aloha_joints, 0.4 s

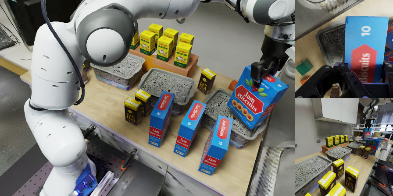R joints -20 20 -26 -80 1 102 -104, 483 -470 323, -4 -13 -99, -86 52 -3, 46. Camera -161 -398 790, 59 34 -73, 52 -85 2
[-0.350, 0.347, -0.462, -1.399, 0.024, 1.788, -1.819, 0.52]

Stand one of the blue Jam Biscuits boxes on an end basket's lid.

[-0.364, 0.468, -0.403, -1.226, 0.043, 1.734, -2.004, 0.08]
